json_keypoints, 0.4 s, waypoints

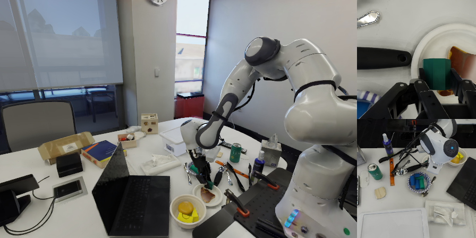R 392 -16 41, -39 -18 -90, -43 90 1, 38. Camera -69 565 673, 73 -58 -36, -61 -79 3
{"arm": {"points": [439.6, 5.4, 149.5, 404.8, -42.3, 41.2, 379.9, 9.7, 41.6]}}

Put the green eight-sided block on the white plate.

{"arm": {"points": [439.3, 3.2, 147.9, 396.8, -27.8, 39.6, 388.0, -9.5, 39.7]}}
